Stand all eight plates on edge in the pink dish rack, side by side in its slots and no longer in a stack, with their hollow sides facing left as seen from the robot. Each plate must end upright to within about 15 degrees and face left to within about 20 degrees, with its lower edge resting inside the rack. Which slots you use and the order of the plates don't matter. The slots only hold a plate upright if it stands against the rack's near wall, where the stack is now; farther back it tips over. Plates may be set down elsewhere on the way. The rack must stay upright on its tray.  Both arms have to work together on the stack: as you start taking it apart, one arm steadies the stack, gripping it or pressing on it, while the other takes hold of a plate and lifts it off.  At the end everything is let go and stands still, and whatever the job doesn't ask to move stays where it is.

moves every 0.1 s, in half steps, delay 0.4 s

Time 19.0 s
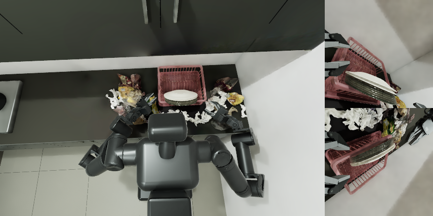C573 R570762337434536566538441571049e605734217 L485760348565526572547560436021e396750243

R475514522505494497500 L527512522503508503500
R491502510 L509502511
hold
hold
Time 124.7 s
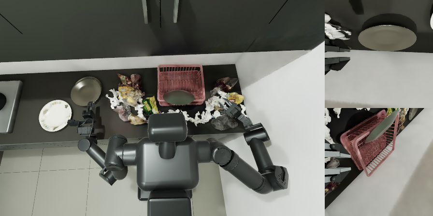C573 R594761344450535579564453561022e620714221 L374775347495528596494404527011e427762231

L636474533504534485500e474492495
L639476532502534484500e462490496
L645488515499534487500
L645494507499530487500
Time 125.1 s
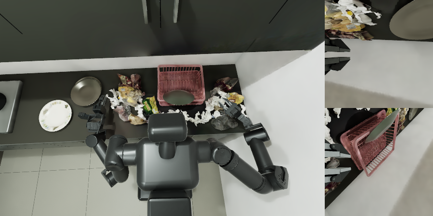C573 R594761344450535579564453561022e620714221 L400766355515520597489403522011e429762228

L645494494500526485500e499496487
L647496486498522485500e495492480
L645510469494520490500
L644512461496516491500
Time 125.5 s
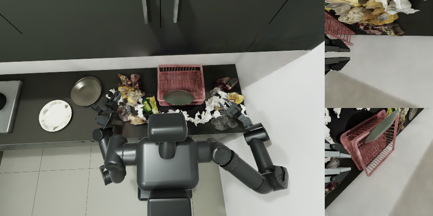C573 R594761344450535579564453561022e620714221 L428762359538516591484404524011e426761228

L639514455495512488500e528488460
L636514450495510488500e518482457
L640520443494514492500
L640522445492512490500
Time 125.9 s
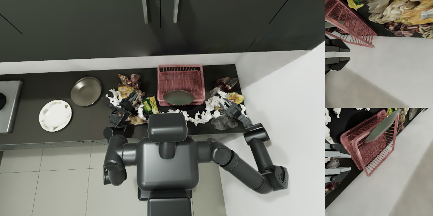C573 R594761344450535579564453561022e620714221 L456762355551514585480406527011e429760224

L628534456493510488500e519492483
L620546463493510488500e499498498
L591556471493512494500
L567546481495510495500
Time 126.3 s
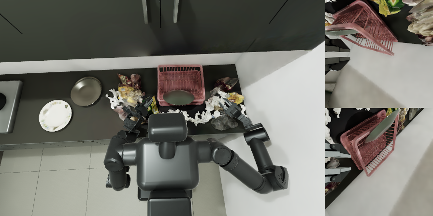C573 R594761344450535579564453561022e620714221 L483765346557513581477408531011e435759218

L531526494
L513510497e483504508
Le481502507
L503502497
